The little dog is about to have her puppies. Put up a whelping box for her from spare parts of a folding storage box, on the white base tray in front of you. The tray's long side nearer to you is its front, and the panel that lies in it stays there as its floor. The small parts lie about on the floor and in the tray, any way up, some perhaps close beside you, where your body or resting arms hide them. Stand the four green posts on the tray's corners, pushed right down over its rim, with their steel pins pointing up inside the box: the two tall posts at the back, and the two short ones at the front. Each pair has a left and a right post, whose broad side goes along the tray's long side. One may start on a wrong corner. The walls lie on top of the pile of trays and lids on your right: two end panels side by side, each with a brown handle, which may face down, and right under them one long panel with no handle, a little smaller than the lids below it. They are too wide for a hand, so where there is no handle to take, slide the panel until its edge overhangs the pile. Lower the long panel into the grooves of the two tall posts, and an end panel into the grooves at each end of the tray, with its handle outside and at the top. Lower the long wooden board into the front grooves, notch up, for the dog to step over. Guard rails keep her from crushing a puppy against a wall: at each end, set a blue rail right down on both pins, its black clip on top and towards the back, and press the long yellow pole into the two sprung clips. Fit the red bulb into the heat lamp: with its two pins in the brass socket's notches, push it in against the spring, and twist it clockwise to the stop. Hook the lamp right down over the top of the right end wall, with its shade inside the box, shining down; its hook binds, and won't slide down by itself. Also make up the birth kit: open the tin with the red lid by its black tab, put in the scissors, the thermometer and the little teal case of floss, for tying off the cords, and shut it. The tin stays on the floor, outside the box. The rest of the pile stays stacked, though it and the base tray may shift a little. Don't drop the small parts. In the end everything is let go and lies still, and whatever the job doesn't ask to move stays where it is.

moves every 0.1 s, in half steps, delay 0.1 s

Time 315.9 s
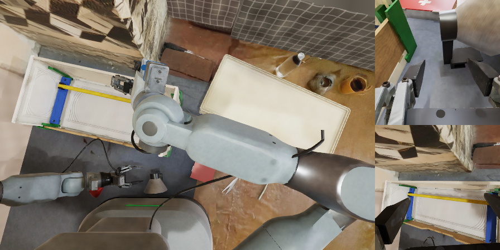C584 R458657305463578550589545496101e572594237 L445762216586551506503506400060e336643216

L503512493493496497500e502516482
L501512494493496497500
L501514494496496498500
L501510497
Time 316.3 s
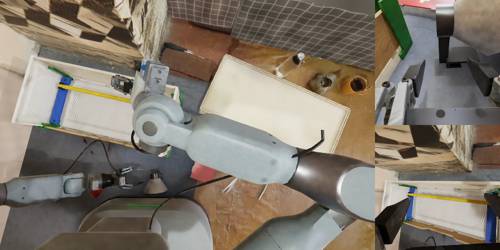C584 R458657305463578550589545496101e572594237 L446764215586550505506501400060e337646213

L499506498
L498502504
L499502503
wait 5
L527514504497500499500
L547524505
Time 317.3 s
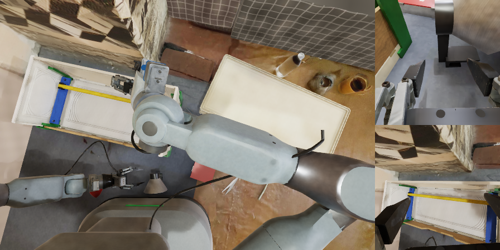C584 R458657305463578550589545496101e572594237 L446766214587550506507500400060e338648213

L544520504
L528520503
L526520502e517526489
L527516504499500498500e514524486
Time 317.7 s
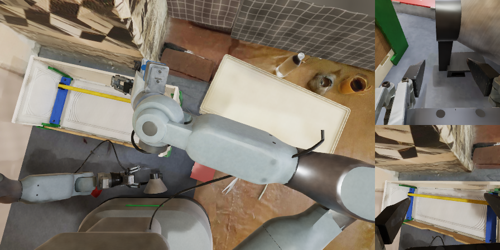C584 R458657305463578550589545496101e572594237 L455770215587549505506499400060e344653215

L519514504
L509510503
L509508499
L510508501
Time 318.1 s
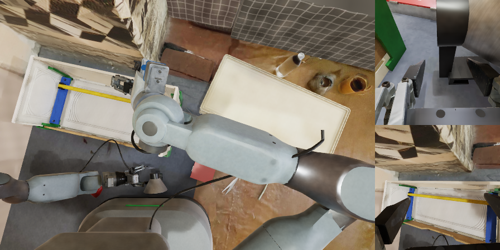C584 R458657305463578550589545496101e572594237 L458772215587549505506499400060e346657213

L513508501
L511508502
L510508501
L508506502e503510486
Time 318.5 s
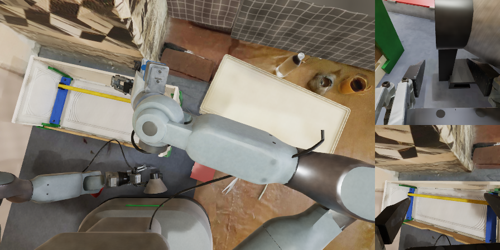C584 R458657305463578550589545496101e572594237 L461773215587549505506499400060e348658214

L503504501500500500460e498506487
L498502501500500500460
L496502501501500502460
L498502501500500500470
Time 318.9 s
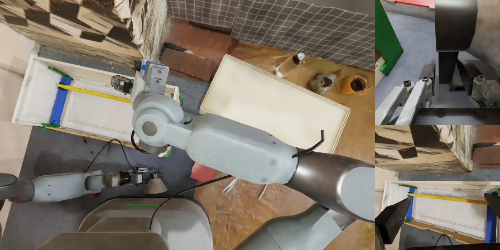C584 R458657305463578550589545496101e572594237 L462774216587549505506499400025e348659212

L497500499500500500482
L498500501500500500481
L500500500500500500481
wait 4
R497506488504488499480 L500470500
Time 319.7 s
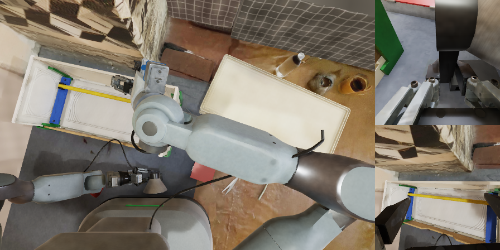C584 R458657305463578550589545496101e573594236 L462774216587549505506499400020e348659212

R493512476508474497480 L500440500
R497518471505478497485 L506434501
R493516468505476497500 L511434502509506492490
R489518462508468494500 L505436504518512491490
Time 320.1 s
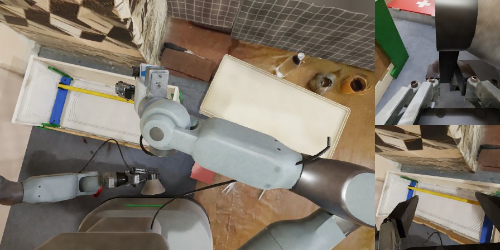C584 R457658301457576548589544512081e575595233 L461766216587549505505501400020e342653212

R491522458508464494500 L498442511523514487490
R490524456508464494500 L499448513526518485490e482486491
R491522458508466494500 L494456513527518487490e485488488
R490522456507466493500 L492458517527516487490
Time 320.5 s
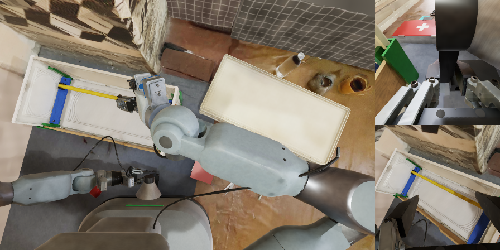C584 R455661294448574542585538538081e578596229 L460755217591541502494518402020e338649212

R491522458508466494500 L492458517529518486490
R491522458508464494500 L492458520529518486490
R493524457506466494500e503478493 L490460521528516488490
R491522458508466494500e501470497 L491460518530518487490
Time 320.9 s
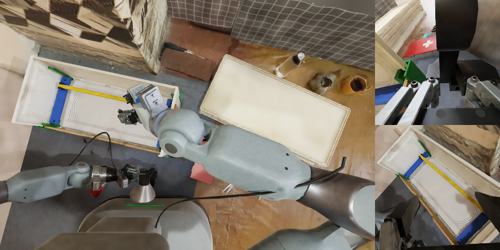C584 R452665285441574532573531561081e580597227 L458746220595532496483539409020e336647212

R494520463510466493500 L492458520529518486490
R492522460508466494500 L491458523527516487490
R491520461508466494500 L490458521527516487490
R493522461507466493500e489466512 L491458518529518486490
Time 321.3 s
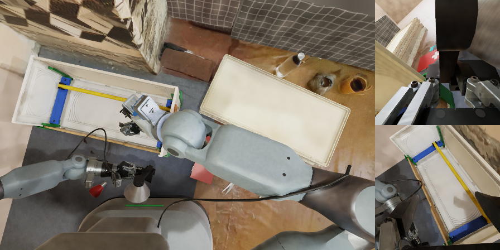C584 R450669277437574523556523580081e580593227 L456738222596524489476559423020e335644213

R492520462508464494500e483454518 L492458520529518486490
R494520466510466493500 L491458523529516486490e508470548
R494522466508466494500 L491460516528520488490
R490518463508466494500 L490462514528520488490
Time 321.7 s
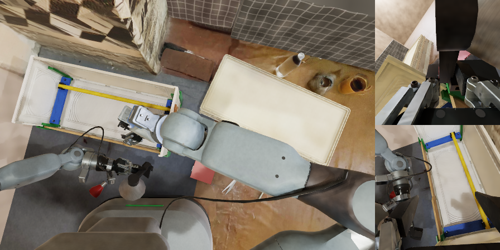C584 R448673269436576511533515593081e577587230 L454730225596518480474576441020e336640218

R491518465508466494500e472456526 L492458517529518486490
R489518462508464494500e467448529 L492458517527518487490
R497522466512466492500 L492458517527518487490e509468539
R494520466510466493500 L492456520529518486490e514464546
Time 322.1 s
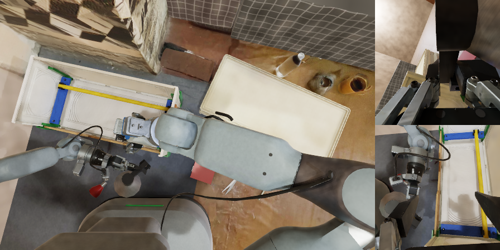C584 R446677262438578500508507599081e571581235 L452722227594514470475589462020e336636223

R492518462508466494500 L490460514530520487490
R491518465508466494500e463470527 L489460517528518488490
R492518462508466494500e460468529 L492458517527518487490
R494520466510464493500 L495454518529518486490e516458542
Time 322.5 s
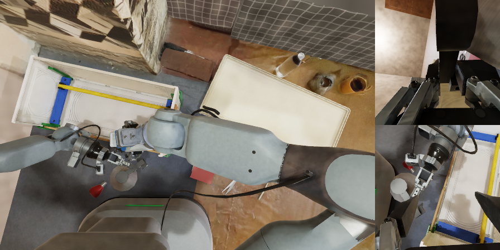C584 R444680254442581490483500599081e565577241 L449714229590513459479597485020e338630229

R493520464510464493500 L499472513518510491490e518462541
R491518465510466493500 L499490503503504498490
R492518462509466496500 L499498496
R493518464509466496500 L503496501
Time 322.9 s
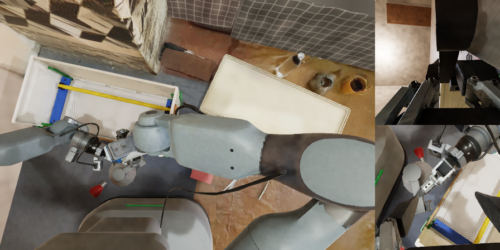C584 R442684246449584482458494590081e556573247 L448710231588513455483598496020e340625235

R494518463510466493500 L501496502e514484522
R492518462510464493500 L501496502e518480527
R491518461508464494500
R490518463508464494500
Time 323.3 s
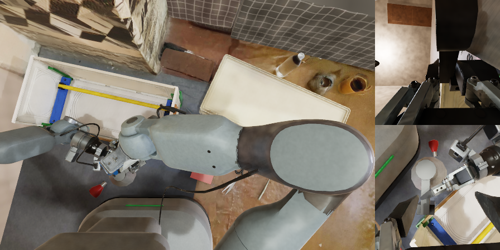C584 R440688239458588476436490576081e547571252 L449709231588513455484599495020e342623237

R494510480505480497500
R493506483505484497500 Le514484522
R494508480508478497500 Le518482524
R494508477508478497500
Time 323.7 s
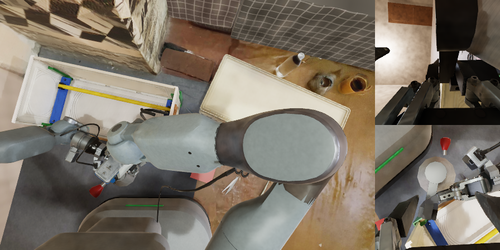C584 R439691234465590474423488563081e539570255 L449709231589512455484599495020e343622239

R497504485503488498500
R497504485502490499500
R497504488503488498500
R497504485503486498500 Le515486519
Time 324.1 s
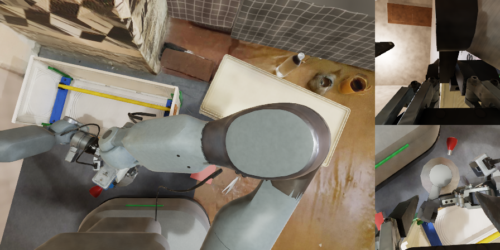C584 R438692231469591474417488554081e534569257 L448709231588513455484599495020e344622240

R496504486503486498500e487510509 Le516486520
R496506486503486498500e489514509
R494504487502490499500
R497502495
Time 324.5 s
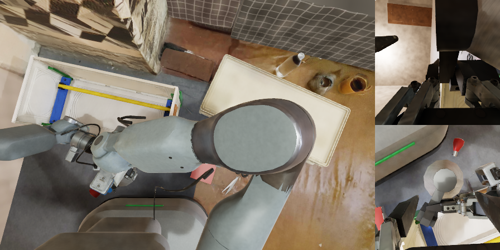C584 R437693228473593473412488546081e530570259 L449709231588513455484599495020e345620242

hold
hold
hold
hold
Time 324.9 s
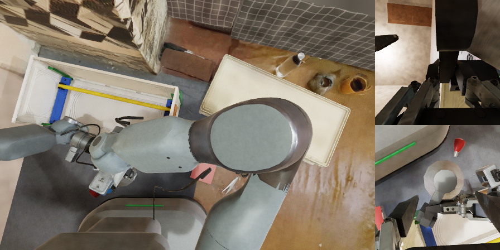C584 R437693228474593473411488545081e529570259 L448709231588513455484599495020e346620242

hold
R492522491
R486540486498498501500
R491540487
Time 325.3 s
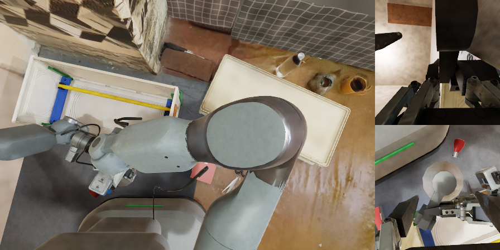C584 R436696227473592473411488544081e528572260 L449709231588513455484599495020e346620242

R493532493e499544513
R491528494e503548512
R492522491
R493518497
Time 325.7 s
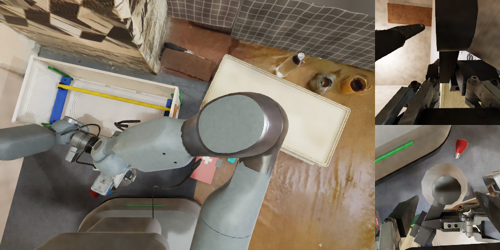C584 R434702225474592472411488544081e526580263 L449709231588513455484599495020e346620242

R495516496
R498516497e508530504
R498516497e512536504
R495514496
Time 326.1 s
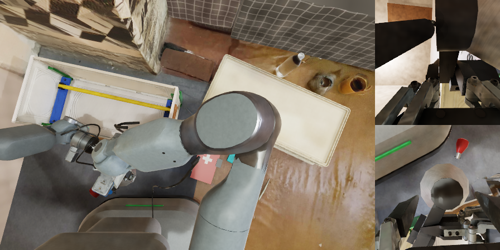C584 R433705224474592472411488543081e525585264 L449709231588513455484599495020e346620242

R497512499
R498508501501500502460
R501504502500500500460e507510500
R502502499500500500460
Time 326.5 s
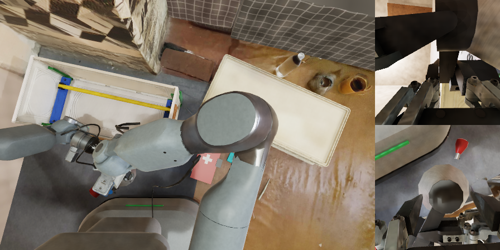C584 R432707223473592472411487543060e526588264 L449709231589513455484599495020e346620242

R499500503500502500460
R501500502500502500460
R501500502500502500460
R501500502500502500460
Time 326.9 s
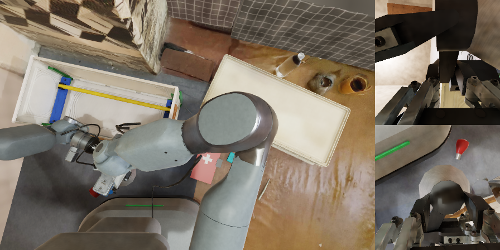C584 R432707223473592472411487543046e526589264 L449709231588513455484599495020e346620242

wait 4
L502500499500500500524
L502500499500500500524
L499500498500500500520
L499502498501500502506
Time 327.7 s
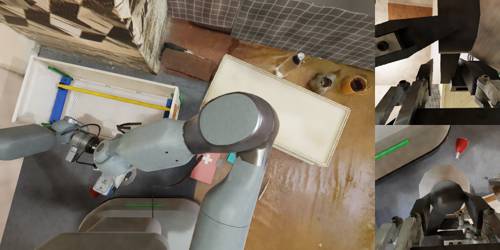C584 R433707224473592472411488544046e527589264 L449709231589512455484599495040e346620242

hold
hold
hold
L473498513
L446494527
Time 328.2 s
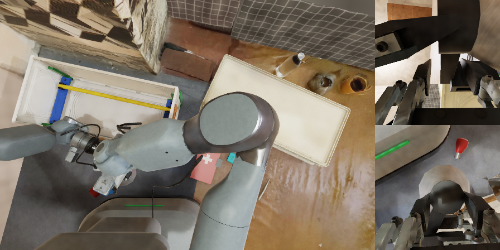C584 R432707224473592472411488544046e527589264 L448709231588512455484599495043e345619242

L441498534
L440494521497494502540
L433488508492492503540
L443494502493492504540
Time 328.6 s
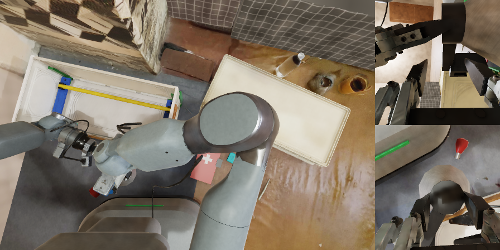C584 R432707224473592472411487544046e527589264 L436706235589511457484598493063e342616239

L452488486492488506524
L448480470486484504512
L447478461483484504500e458468456
L452478460482482505500e461466456
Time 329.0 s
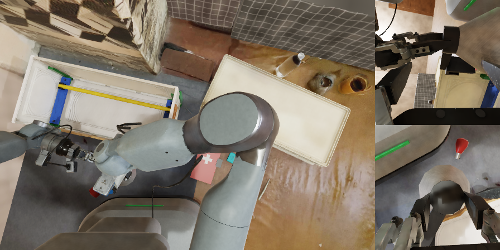C584 R432707223473592472411488544046e527589264 L425704232593512465482597484096e333611231

L449478460482480505500
L453486462483482504500
L456488462482480505500
L450488461478478507500
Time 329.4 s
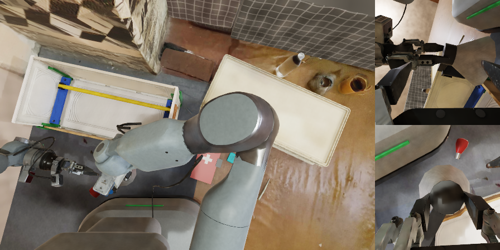C584 R432707223473592472411488544046e527589264 L415700225597511477482593469096e325606221

L462494468483484504500e482476466
L467500472483482504500e488482475
L457506464478476507500
L453518455472472509500
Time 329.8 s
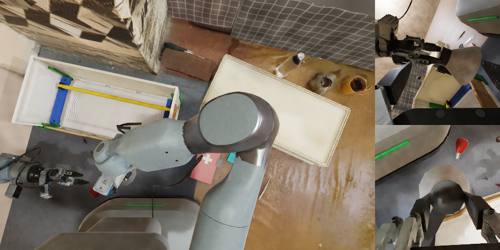C584 R432707223473592472411488544046e527589264 L406700219599513490484587454096e321602211

L459524460474472508500e489494469
L464528464476472507500e496498486
L463532460474474508500
L462534461472474509500
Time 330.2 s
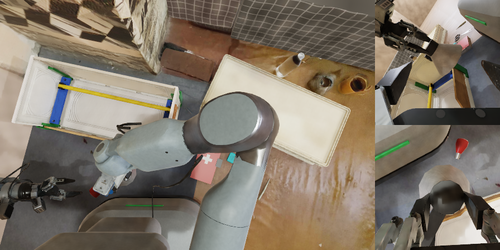C584 R432707223473592472411488544046e527589264 L397705212598518508491576436096e317601203

L462536461472472509500
L462536461474472508500
L461536459474474508500e496506483
L462536461472474509500e498506487
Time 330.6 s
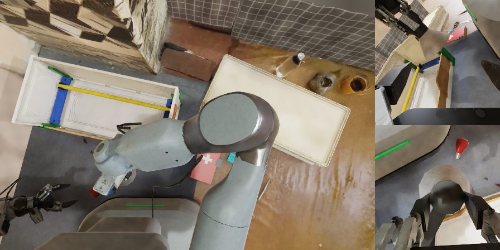C584 R432707223473592472411488544046e527589264 L389712205593526524503563422096e316602196

L462534461472474509500
L462532458474474508500
L465534458474472508500
L465534458473472506500
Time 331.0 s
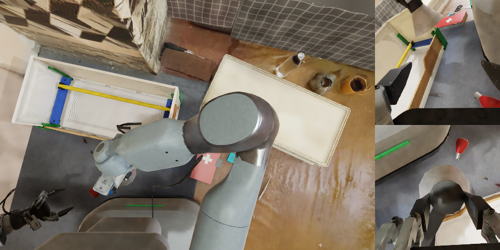C584 R432707223473592472411487544046e527589264 L381719198585538536516547413096e315603193

L465532458473474506500
L467538462474474508500
L471544464474474508500e503526512
L481552465473474506500e509542528
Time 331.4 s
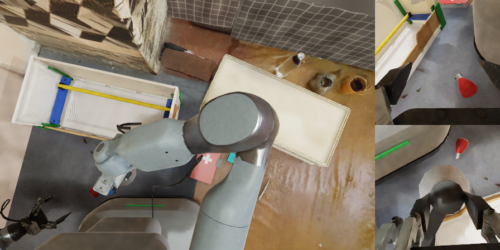C584 R432707223473592472411488544046e527589264 L373727192574550545533532411096e315606192

L487560470473474506500
L496566472474476505500
L502568474476478504500
L502548482485484503500
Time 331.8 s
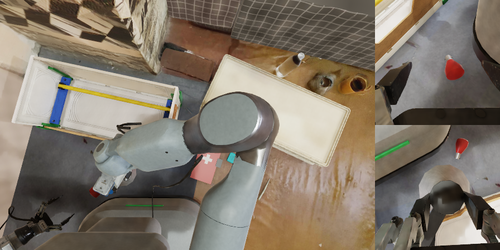C584 R432707223473592472411488544046e527589264 L369740187561562549549518415096e318616198

L503548483485486503500
L501560487482482505500
L509558489483486504500e506530491
L506530491491492501500
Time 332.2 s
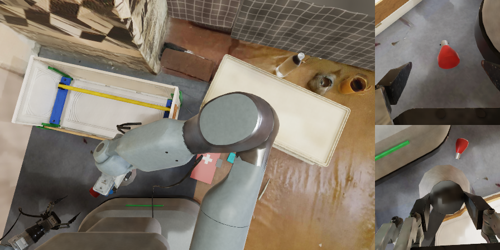C584 R432707223473592472411487544046e527589264 L369752184553570548559510420096e322626202

L501524497494492502500
L499530496492492503500
L507530496493494500500e502512489
L502524496494494502500e498506482
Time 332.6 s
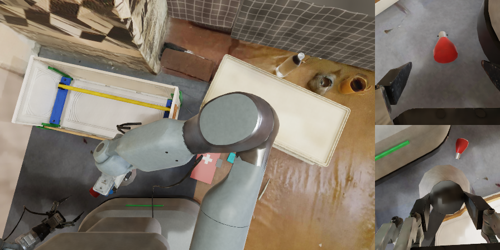C584 R432707223473592472411487544046e527589264 L370758183549574547564506423096e322629201

L497520499497494502500
L502516499496496501500
L503516498
L504514499497496499500e494498480
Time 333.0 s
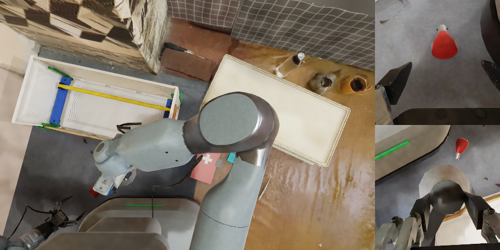C584 R432707223473592472411487544046e527589264 L369762183546576546567504425096e322630199

L503516498496496501500e491494472
L497512499
L499506503
hold
